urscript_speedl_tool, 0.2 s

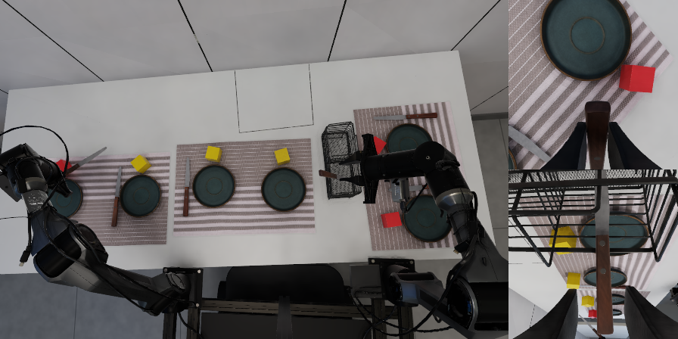R 158 787 144, -61 79 6, -3 5 -100, 33. L -648 812 145, -34 94 0, -67 -24 70, 15. Camera 979, -9 98 19, 100 9 0

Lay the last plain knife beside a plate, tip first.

speedl(in_tool([0.000, 0.000, 0.000, 0.00, 0.00, 0.00]), a=5) # right
rq_move(169) # right
speedl(in_tool([0.113, -0.037, 0.073, 0.15, 0.12, -0.43]), a=5) # left
rq_move(229) # left
